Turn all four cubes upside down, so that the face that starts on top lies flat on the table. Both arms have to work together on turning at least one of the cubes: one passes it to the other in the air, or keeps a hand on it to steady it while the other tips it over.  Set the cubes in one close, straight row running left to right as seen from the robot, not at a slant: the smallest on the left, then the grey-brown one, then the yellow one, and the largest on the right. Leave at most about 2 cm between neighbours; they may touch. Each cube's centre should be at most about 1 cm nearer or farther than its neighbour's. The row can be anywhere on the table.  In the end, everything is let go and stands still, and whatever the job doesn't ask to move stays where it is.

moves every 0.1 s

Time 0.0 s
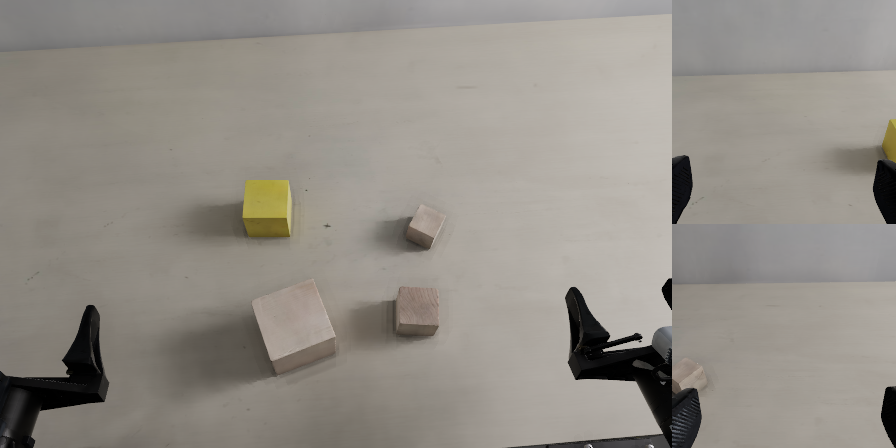C563 R573634299488529595599503512100 L427628294496525597600502504100

R502498503494503504476
R504496505489505508476
R506492512481511514487
R507489517475515519500
R501491522474513519500
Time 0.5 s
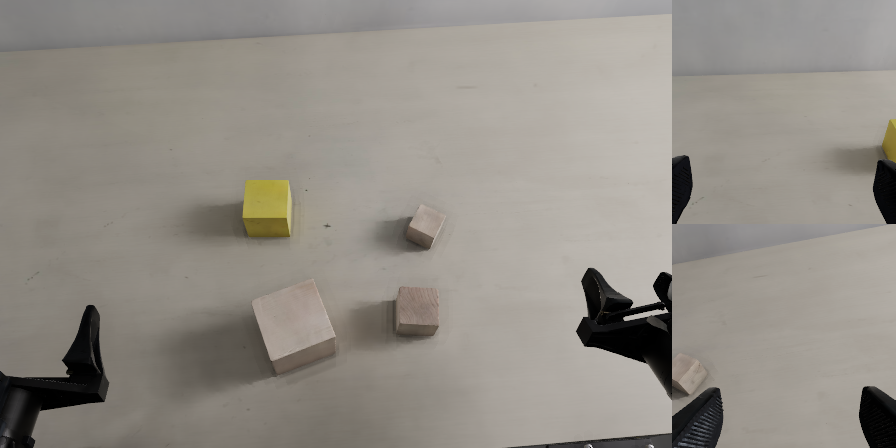C563 R574633301492546588599516501076 L427628294496525597600502504100

R495493521481511513500
R489494528479512512500
R476501536475513510500
R464507544471514509500
R452517543473513505500
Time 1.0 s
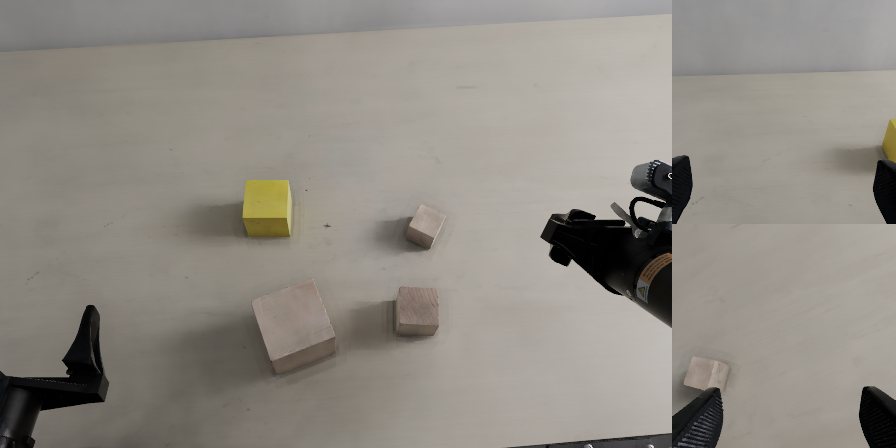C563 R564633315494577563592529473076 L427628294496525597600502504100

R445525540475511500500
R442532533480511495500
R442536527484511492500
R444539520489510490500
R445542515492510489500
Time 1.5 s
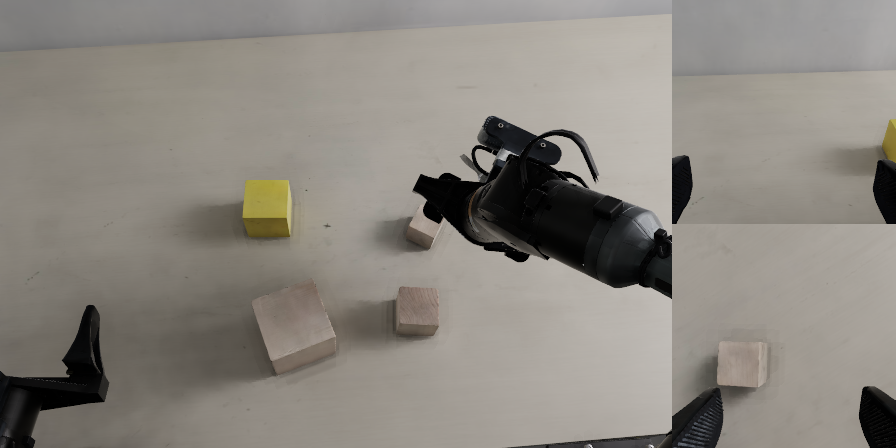C563 R538648326508591540588512454076 L427628294496525597600502504100

R455537510496508490500
R464531506497506491500
R481516504499503493500
R493506503500501495500
R500499503501500497500
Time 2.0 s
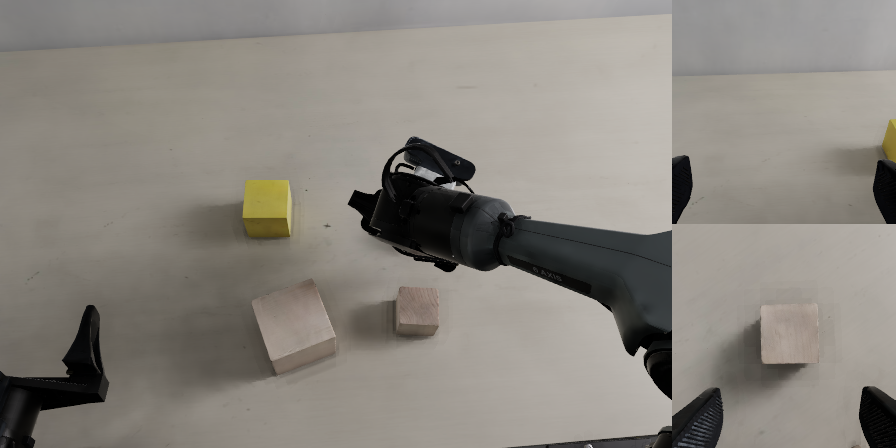C563 R525659327517592535586503450076 L427628294496525597600502504100

R502497503
R503498503
R503498503
R502498502
R501499501
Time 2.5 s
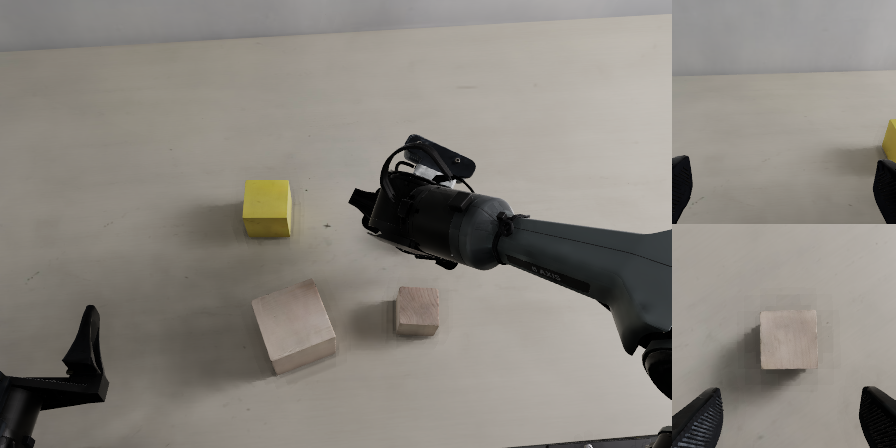C563 R526658328519591536586502450076 L427628294496525597600502504100

hold
hold
hold
R503507506
R505513512501499501500
R507524518
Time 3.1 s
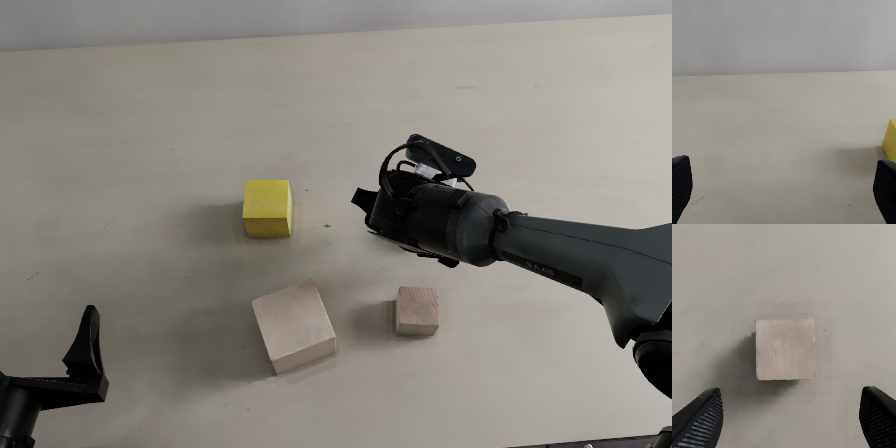C563 R527660329520591536586501449076 L427628294496525597600502504100

R509531521
R509532516
R508528511499499500500
R505518505
R503511502
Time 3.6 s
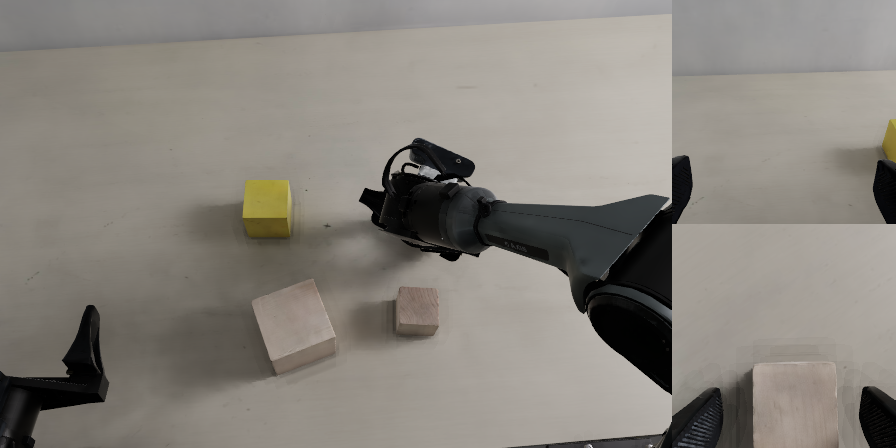C563 R530671336519591537587501450076 L427628294496525597600502504100

R501506501500500501460
R501504500500500501460
R501503499500500501460
R501503499500500501460
R501503499499500501462
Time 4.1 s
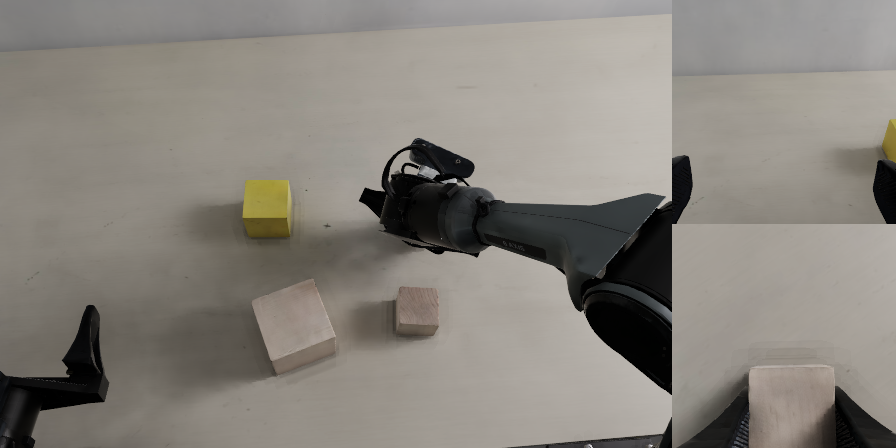C563 R530671336519591537587502450039 L427628294496525597600502504100

R501503498499500501462
R501502498499500501462
R501502498
R502502498
R502502498
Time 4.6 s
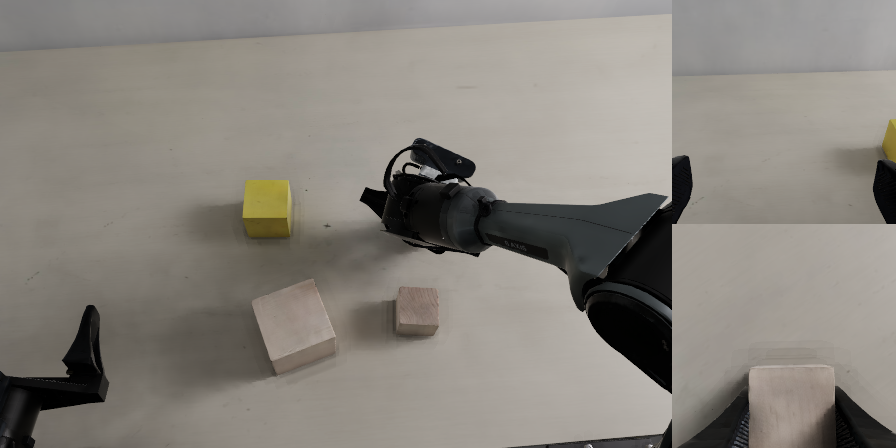C563 R530671336519591537587503450039 L427628294496525597600502504100

R501502498
R501502499
R501502499
R499492496498501502490 L505497502495501495476
R498482493497502504490 L510495504489502490476
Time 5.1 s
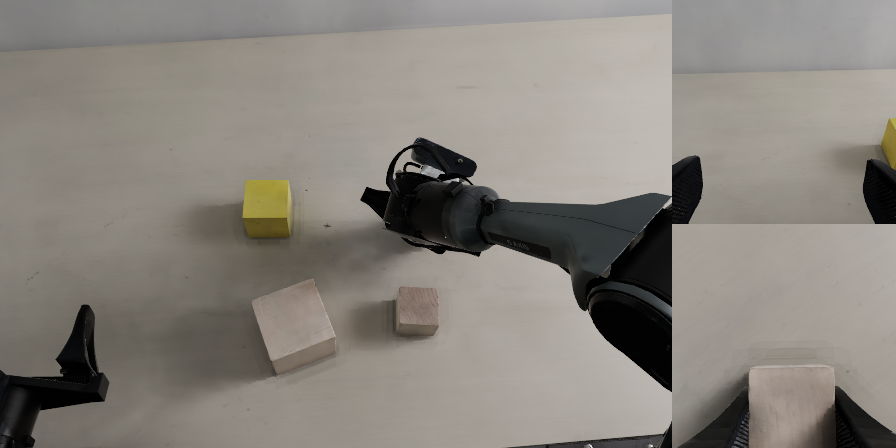C563 R530671336517592536587503450039 L428628294496527596600500504083

R492466486494506513490 L520490508481504482488
R486452481492510521490 L529487511475505476500
R479443477490513529490 L541485514473508471500
R474441474488515534490 L548484516472509468500
R472441473487516537490 L558481514473513467500
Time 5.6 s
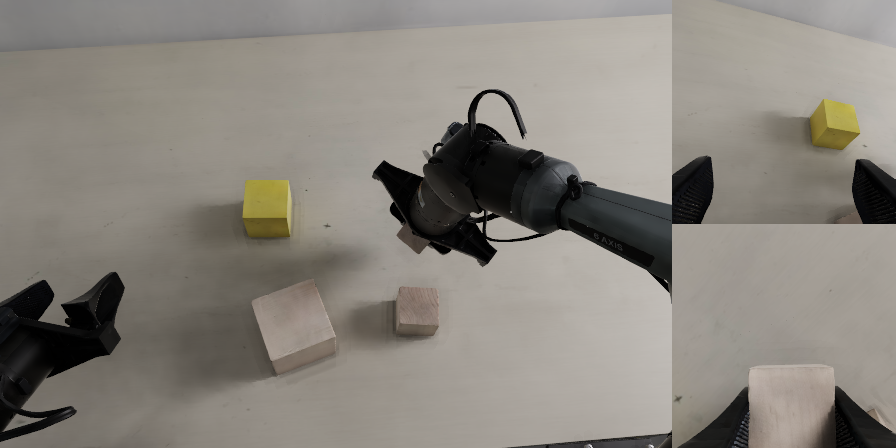C563 R525654327491598519571520433039 L441622300520554582594466500077

R472441472487516538490 L566478511475517468500
R472440471487516539490 L574473504478521467500
R473441470487516539490 L578470498478523465500
R473442469487515538490 L578464491480524465500
R474442469486515538490 L575458486482524465500
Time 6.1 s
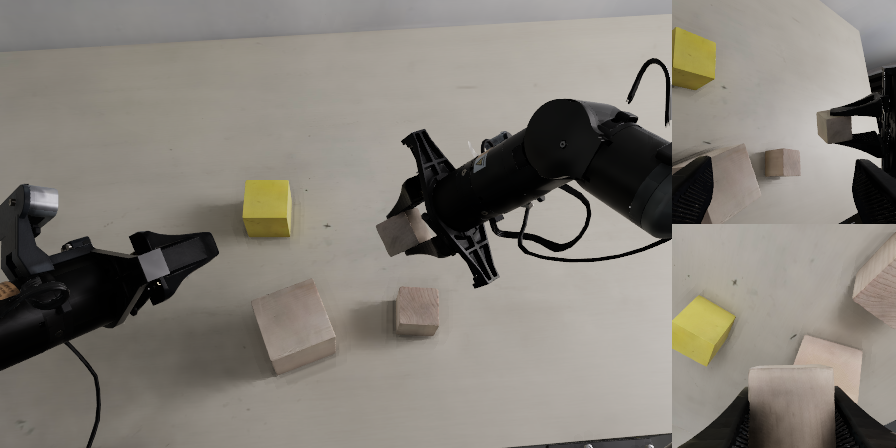C563 R517634317450586509540532414039 L466612303562555556570428494077

R475441469486515538490 L567453479485524466500
R475440469486516539490 L561449475488523466500
R476439469487516539490 L547454475491520472500
R477439469487516539490 L536460477494517477500
R478440471487516539490 L520475486496510486500
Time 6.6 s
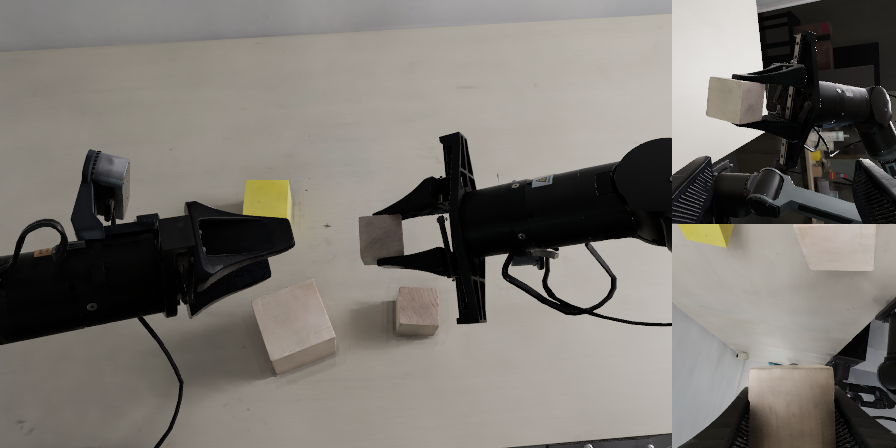C563 R509612304414549512498520402039 L489593295592527528530405492077

R479441473487516538490 L511488492498506493500
R483450476489513532490 L505495497499503497500
R486458478492509526490 L504497498500503499500
R491471485496505516490 L503497498
R495480491499502509490 L503497497
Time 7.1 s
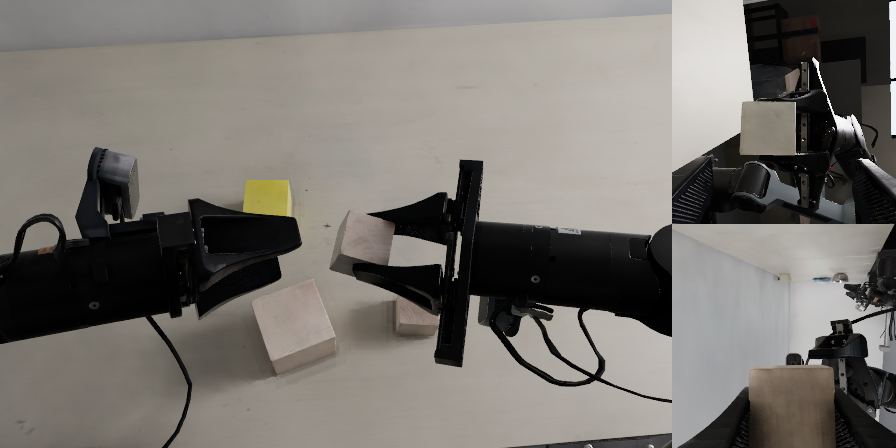C563 R505598296405520523476501403039 L490592294594524526527404493077

R497486495501500504490 L503498497
R498489496501499503490 L503498498
R498490496501498502490 L502498499
R498489495502498502490
R498490495502498502490
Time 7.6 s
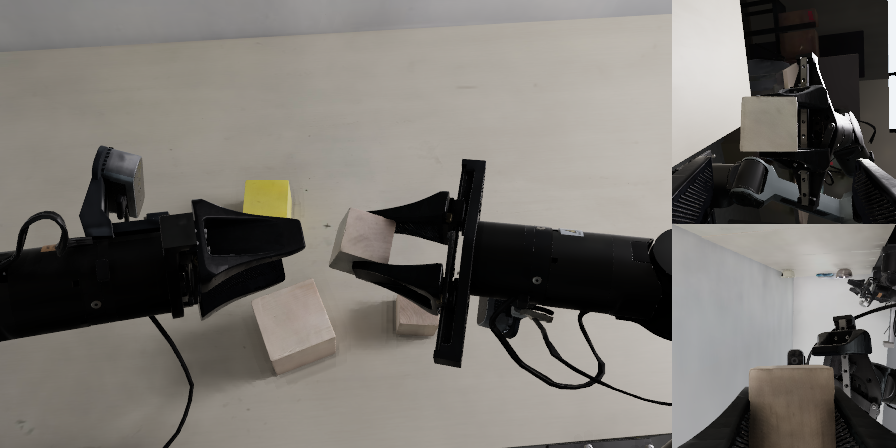C563 R505597296405519524475501403039 L491591294594524524526404492077

R498491496
R498494497
R499496498
R499498499
hold
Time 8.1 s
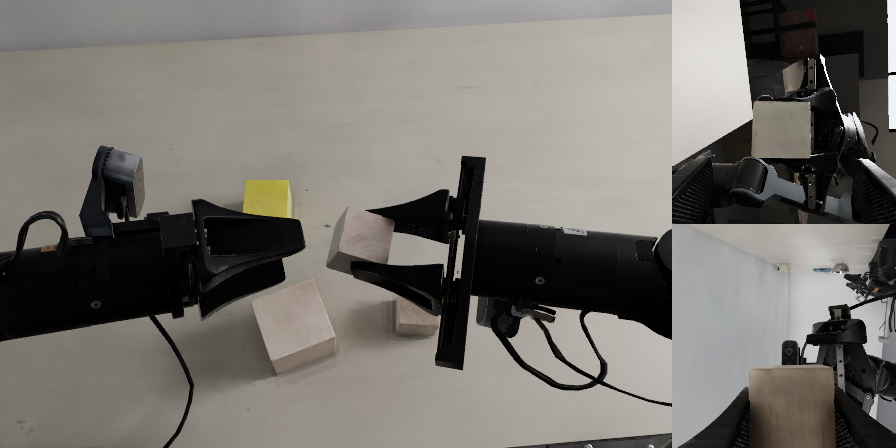C563 R504595296404518523477502403039 L491591294594524524526404492077

hold
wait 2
L507503503500499499500
L515505506
L524508509
L529511512
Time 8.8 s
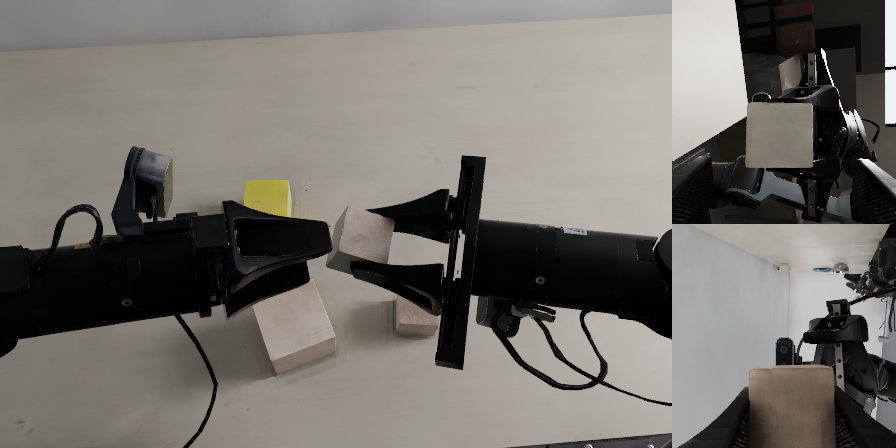C563 R504595296404518523477502403039 L496592294595522521525403492077

L526508510
L521505509
L512501506
L507501505
L503501503501499501460
